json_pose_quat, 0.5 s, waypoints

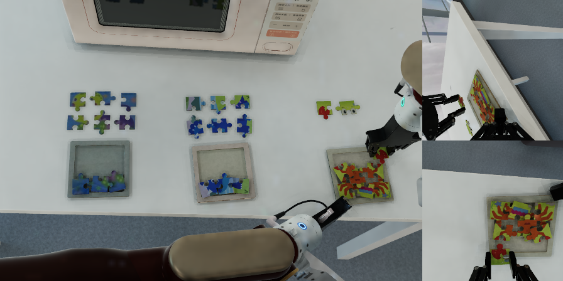R 484 -374 39, -5 -5 -100, -9 99 -4, 27. L 382 -302 13, 43 -69 -58, -37 45 -81, 0. Camera 168 12 892, 36 -8 -93, -1 -100 8
{"right": {"position": [0.484, -0.374, 0.039], "rotation": [0.025, 0.046, -0.998, 0.021], "gripper": 0.027}, "left": {"position": [0.382, -0.302, 0.013], "rotation": [0.110, -0.277, 0.845, -0.443], "gripper": 0.000}}

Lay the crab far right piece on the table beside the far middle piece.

{"right": {"position": [0.574, -0.381, 0.029], "rotation": [-0.047, 0.025, -0.998, 0.016], "gripper": 0.022}, "left": {"rotation": [0.115, -0.281, 0.844, -0.441]}}
